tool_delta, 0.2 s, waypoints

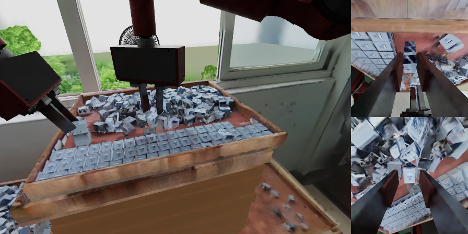R -63 188 385, 0 100 0, 93 0 -36, 33. L -237 185 310, 40 91 10, -26 1 97, 19. Base. Head -14 30. Camera 223, -1 49 87, 100 2 0

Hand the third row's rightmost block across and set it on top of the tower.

R500500500500500500467 L501501502500500499481 B500500500 E501499
